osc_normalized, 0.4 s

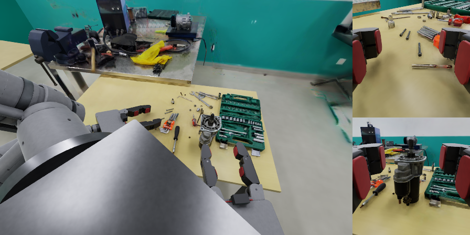R 430 130 202, 66 75 4, 75 -66 0, 106. L 440 561 43, 94 -21 -26, -23 -97 -5, 106. Base. Head 46 48. Camera 118 44 690, 47 48 -75, 71 -70 0

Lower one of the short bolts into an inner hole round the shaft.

[0.000, 0.000, 0.000, 0.000, 0.000, 0.000, -0.99, -0.022, -0.022, 0.004, -0.003, -0.029, 0.017, -0.99, 0.000, 0.000, 0.000, 0.000, 0.000]
